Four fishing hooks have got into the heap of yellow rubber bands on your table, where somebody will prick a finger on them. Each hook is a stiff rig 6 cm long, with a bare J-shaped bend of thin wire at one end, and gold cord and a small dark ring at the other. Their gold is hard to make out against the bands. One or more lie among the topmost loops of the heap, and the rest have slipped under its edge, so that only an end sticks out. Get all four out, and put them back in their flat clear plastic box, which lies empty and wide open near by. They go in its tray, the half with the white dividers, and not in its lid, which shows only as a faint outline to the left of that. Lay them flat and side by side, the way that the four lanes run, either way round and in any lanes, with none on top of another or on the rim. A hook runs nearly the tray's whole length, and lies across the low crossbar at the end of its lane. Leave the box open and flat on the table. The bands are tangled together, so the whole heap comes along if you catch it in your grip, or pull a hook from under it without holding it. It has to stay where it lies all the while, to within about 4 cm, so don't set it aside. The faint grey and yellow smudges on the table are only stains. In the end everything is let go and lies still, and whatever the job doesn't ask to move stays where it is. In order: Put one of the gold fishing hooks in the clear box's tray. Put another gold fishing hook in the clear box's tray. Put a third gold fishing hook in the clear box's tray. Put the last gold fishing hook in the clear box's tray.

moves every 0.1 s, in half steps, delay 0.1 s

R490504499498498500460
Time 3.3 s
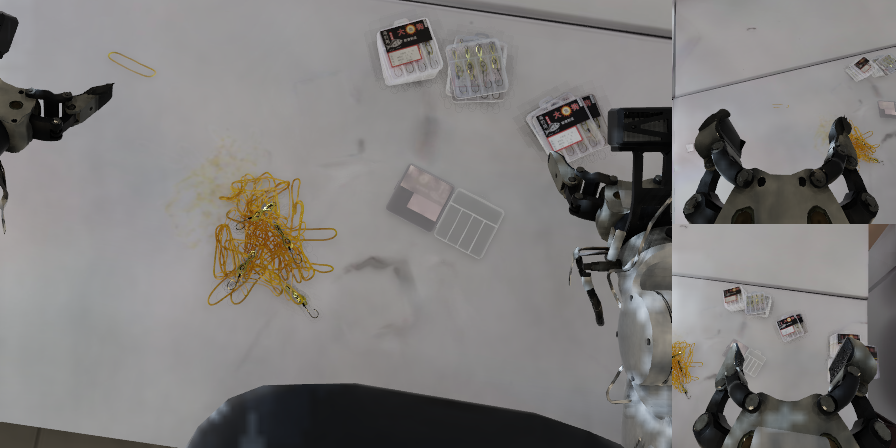C580 R572710311497558581600502503120e574704188 L430701333533554577592499461120e415698212

R478508495496496500460
R449520491492490499460
R429528488490486499460
R399540482484482499460
R380548477480478497460
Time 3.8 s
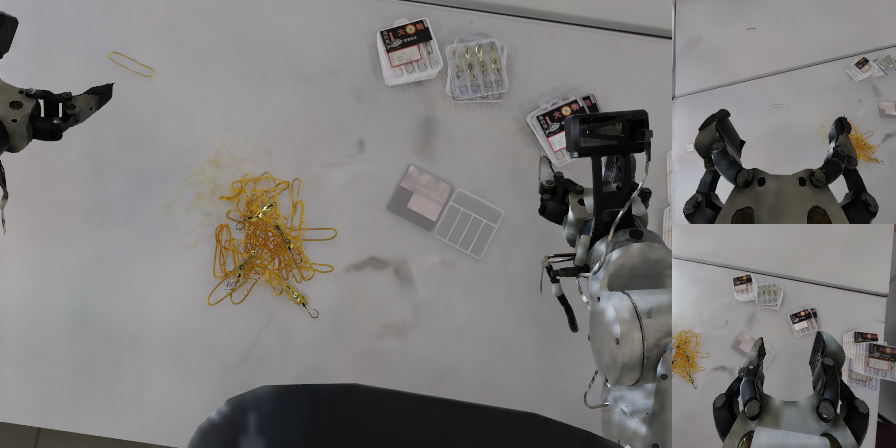C580 R559716309491565575599501511048e572704190 L430701333533554577592499461120e415698212

R364552476480474497474
R364552476480476495488
R364554476480476495500
R362552477480474495500
R364554476480474493500
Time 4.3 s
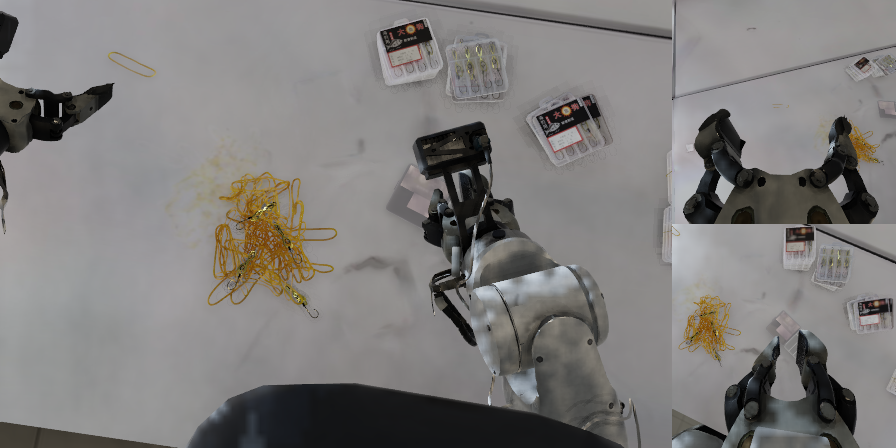C580 R525730302479578559595501532023e564706197 L430701333533554577592499461120e415698212

R362552477481474491500
R366552476481474489500e451496553
R370550476481474489500e447492553
R393542481485480491500
R411534484490484493500
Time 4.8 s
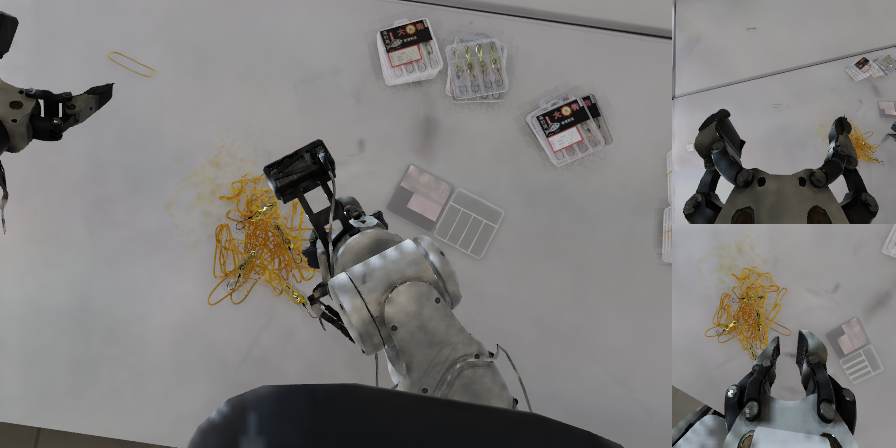C580 R494743296475588540586501551023e553705207 L430701333533554577592499461120e415698212

R441524490492488495500
R462514494496492496500
R484506499
R494502498
hold
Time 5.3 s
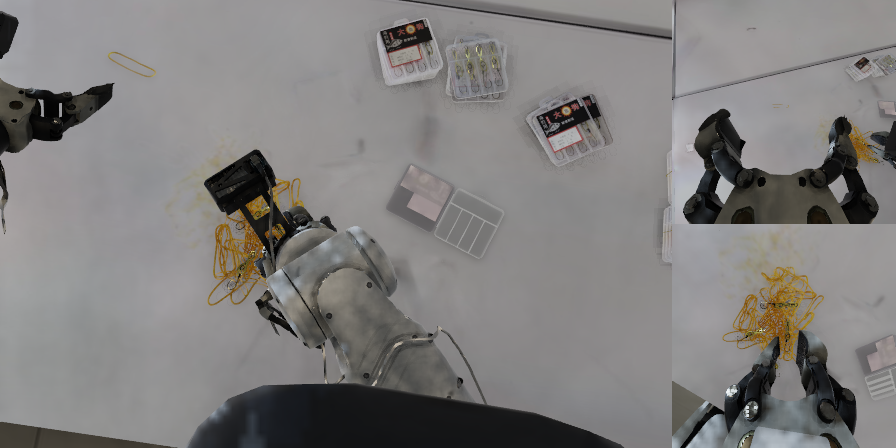C580 R485746294476590535583501556023e547704211 L430701333533554577592499461120e415698212

hold
R498504502
R496510500500502498500
R496510498
R494510498500502500500
R496512500
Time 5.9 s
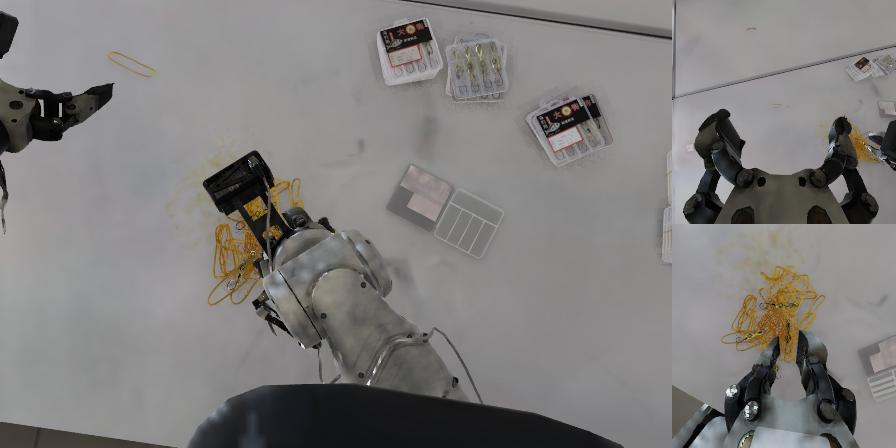C580 R485748295477590536584500555023e546704211 L430701333533554577592499461120e415698212

R496512498500502500500
R498512498
R498512496
R500510496
R500510498e508500507
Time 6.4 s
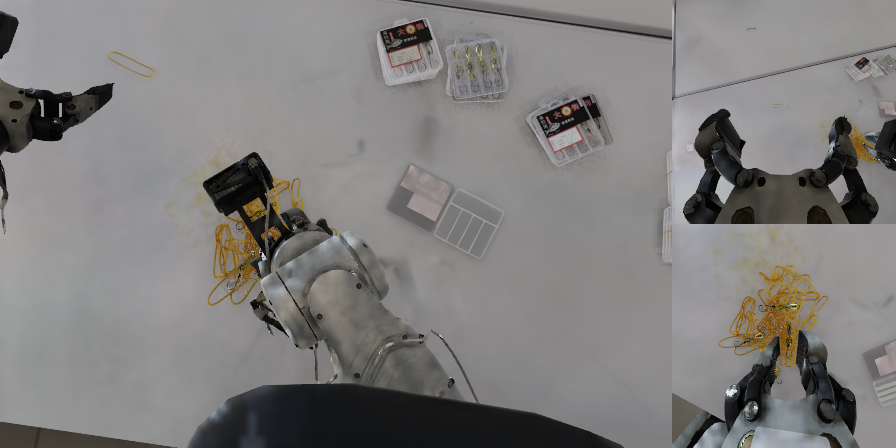C580 R484750295477590536584500554023e546704211 L430701333533554577592499461120e415698212

R500510500e508500507
R502510500
R500508498
R500508496
R500508496
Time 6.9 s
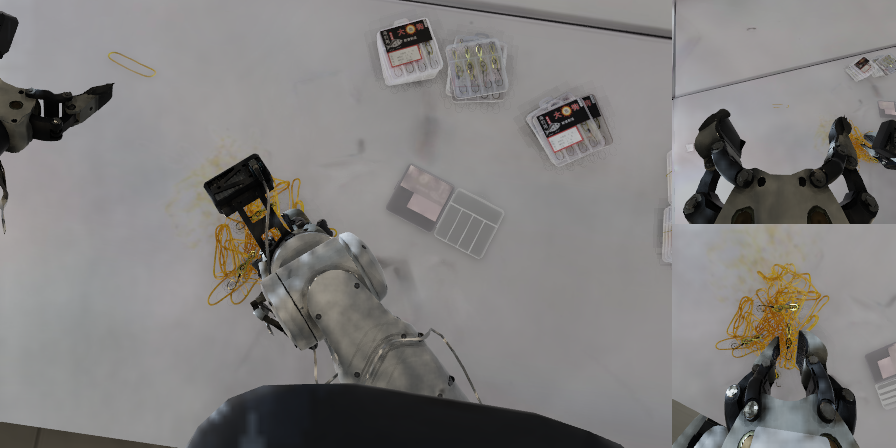C580 R484752295477590537584500554023e547704211 L430701333533554577592499461120e415698212

R500508496
R500508496
R500510496
R500510496
R500510496
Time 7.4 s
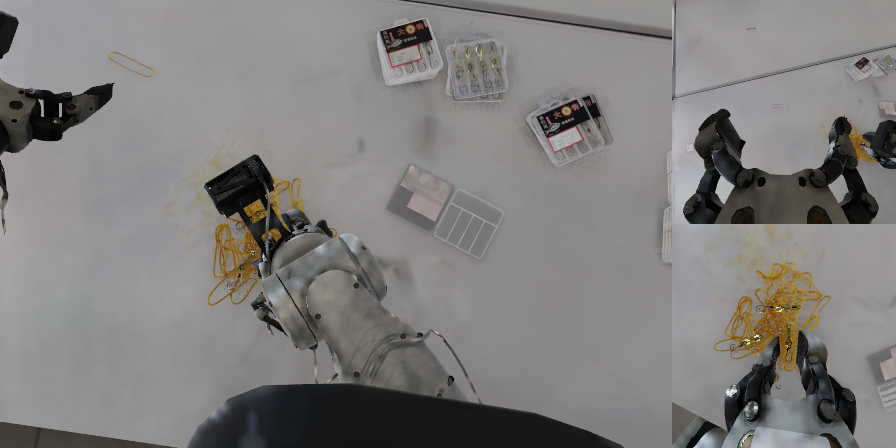C580 R484753295477590537584499554023e547704211 L430701333533554577592499461120e415698212

R500508496
R500508496
R500510496
R500500500
R500500500500500500500
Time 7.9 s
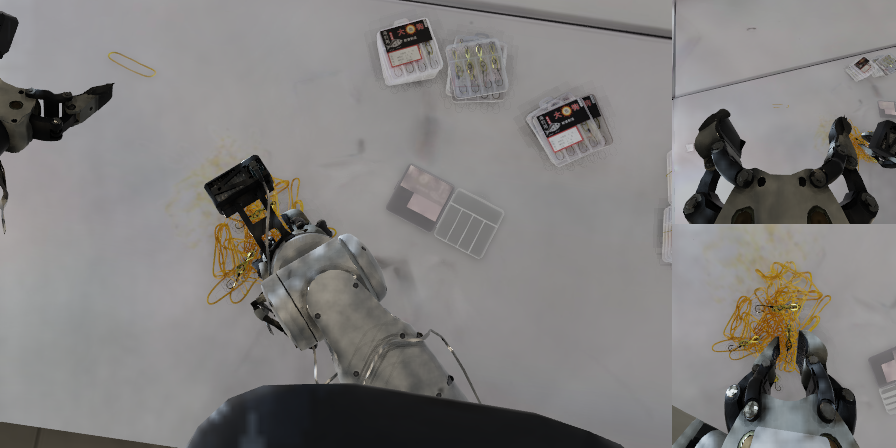C580 R484753295477590537584500554023e547704211 L430701333533554577592499461120e415698212

hold
hold
R500502498500500500477
R500502498500500500477
R500500498500500500487
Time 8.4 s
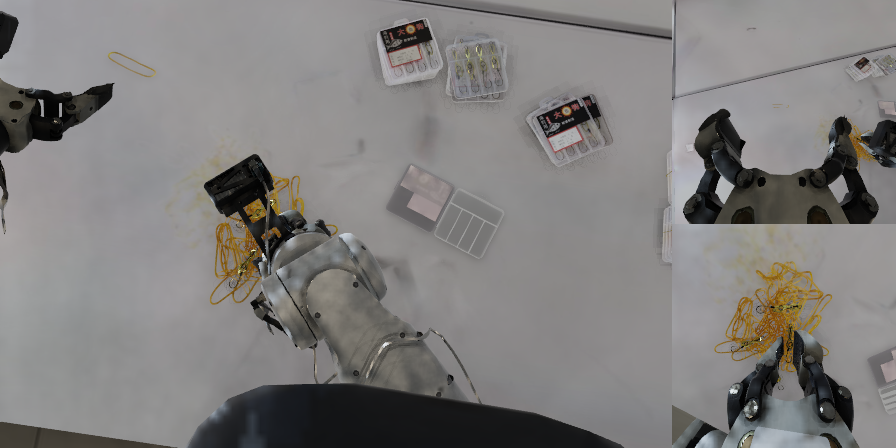C580 R484753295477590537584499554007e547704211 L430701333533554577592499461120e415698212

R500500500500500500493
R500500500500500500493
R500500500500500500493
R500492500
R500486500
R500478500
R500476502
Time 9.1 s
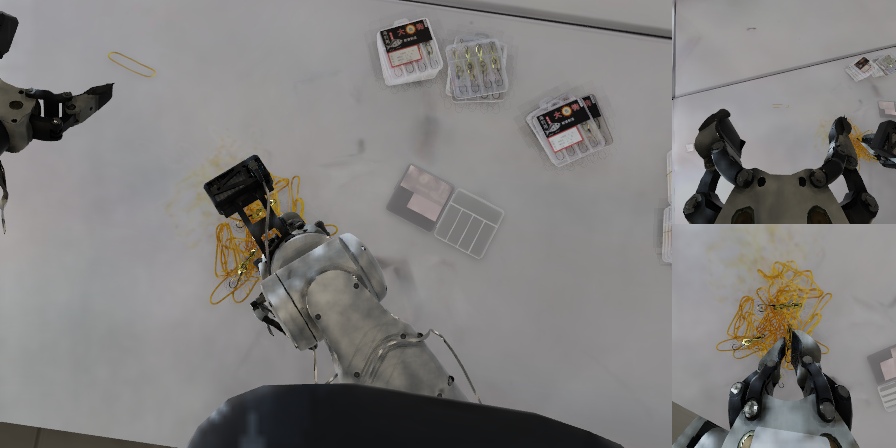C580 R484752295477590536584500554007e547704211 L430701333533554577592499461120e415698212

R500482504
R500492504
R500496504
R500496504
R500496502
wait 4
R508494501500492500493
R516490501500482500493
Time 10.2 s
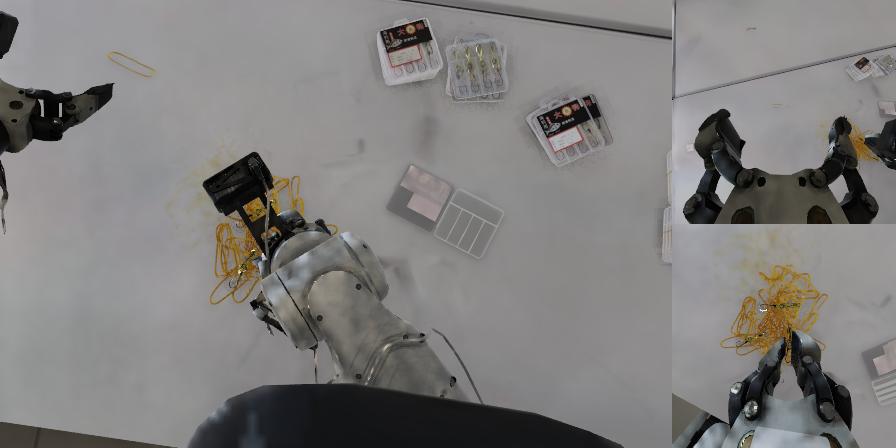C580 R484749295476590536583499556007e550704213 L430701333533554577592499461120e415698212

R542490503498462500493
R562492502498444498493
R593494508500428498493
R603498508500414498493
R617500515502410496493e627452572
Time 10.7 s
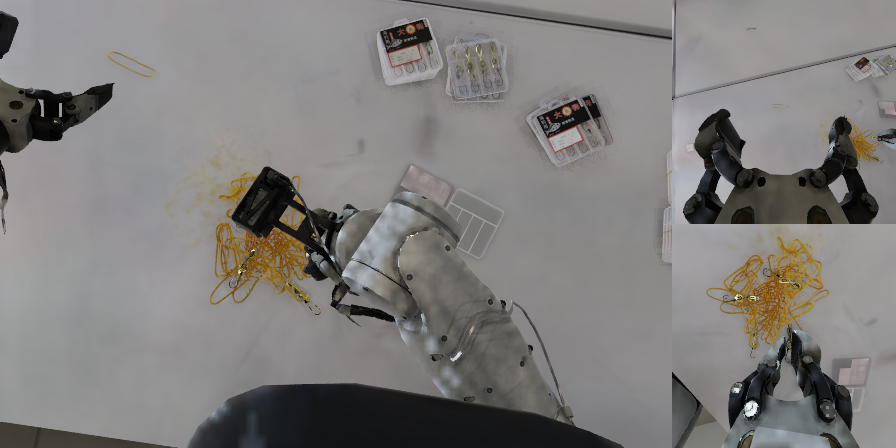C580 R499747294460590516538501593007e566699221 L430701333533554577592499461120e415698212

R617500513500408494493e621434583
R623502512501406492493
R617500513502408494493
R647506505501394488493e578166686
R697512506501378484493e520194655
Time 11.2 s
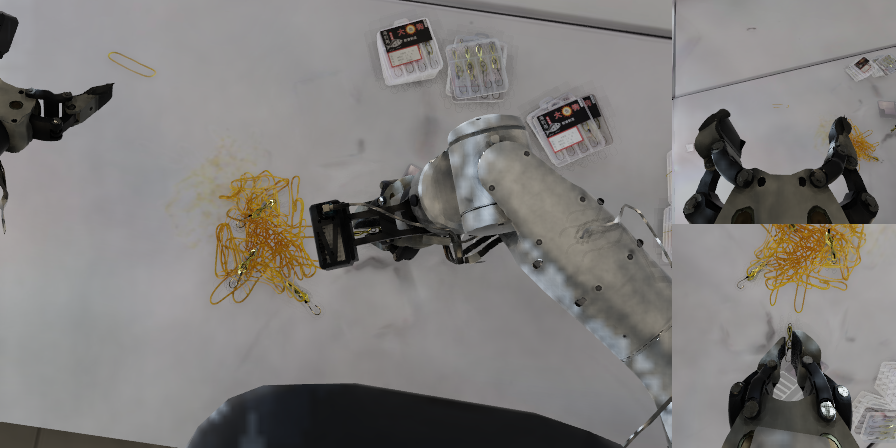C580 R508746295456589492471494596007e589677243 L430701333533554577592499461120e415698212

R743514505499370478493e486228625
R777510503494360474493e460260603
R786510498492366470493e451298583
R790508494488374467493e448338565
R768504489484396465493e453374547
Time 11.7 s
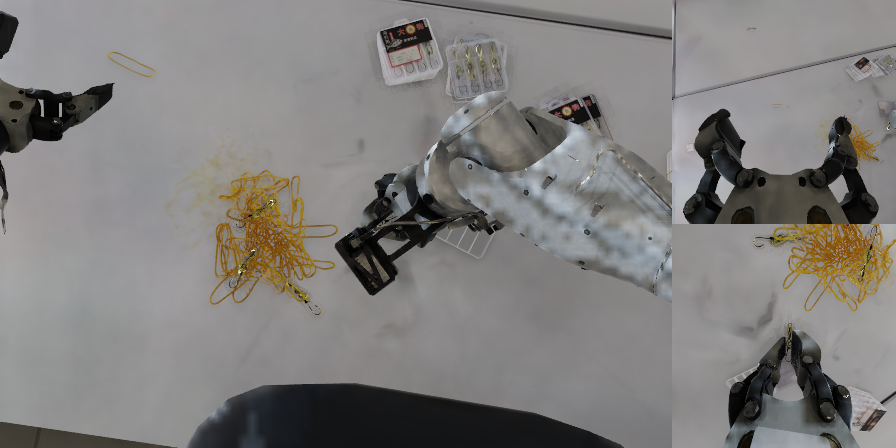C580 R518752297460590483432484571007e588653258 L430701333533554577592499461120e415698212

R730498486482420465493e460410533
R674490491486450469493e473440520
R594488504493480480493e489470509
R522494503498496496493
hold
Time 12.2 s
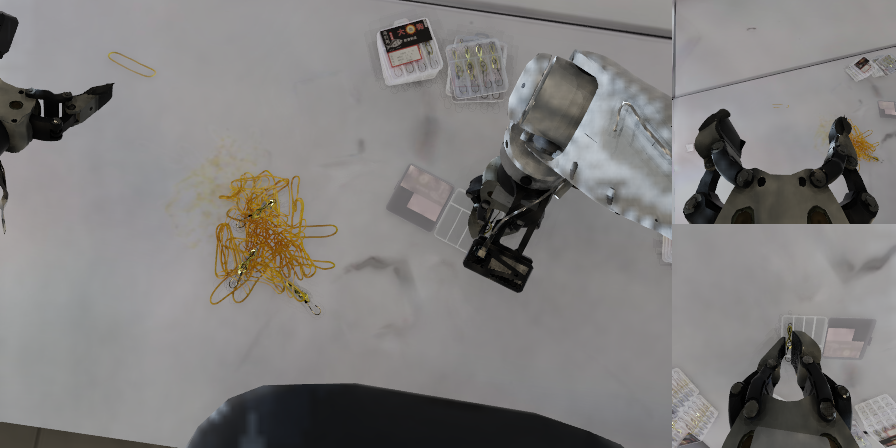C580 R547751296484593466410500544007e583641263 L430701333533554577592499461120e415698212

hold
hold
R502506498
R502512498
R502512498
R502512498
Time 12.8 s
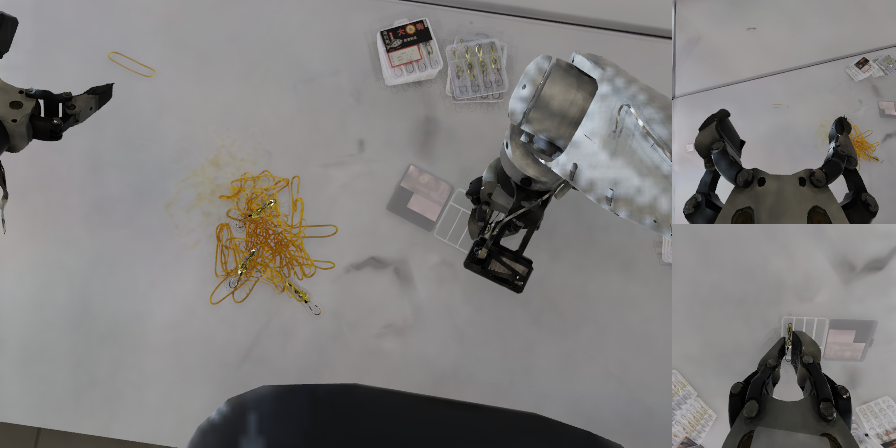C580 R547753295483592466410500544007e583642263 L430701333533554577592499461120e415698212

R502514498
R502510500
R500506502
R500506502
R500504500500500500514
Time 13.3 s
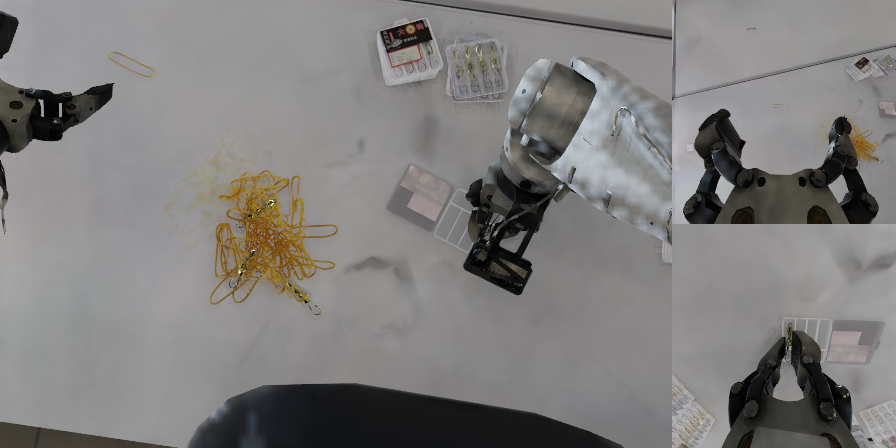C580 R547755295483593466410500544007e583643263 L430701333533554577592499461120e415698212

R500502498500500500506
hold
hold
hold
hold
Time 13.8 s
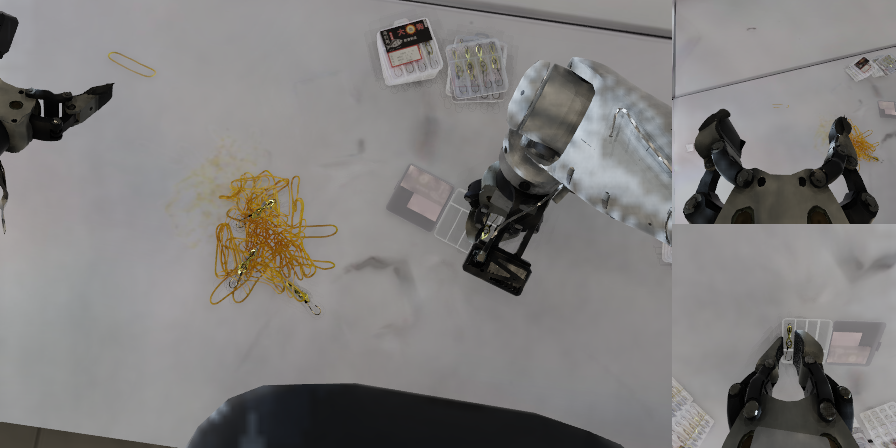C580 R547755295483593466410500544013e582643263 L430701333533554577592499461120e415698212

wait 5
L510510493496504502460
L519520487492506504460
L544544471483516509460
L564562460475524514460
L583578449469530518460
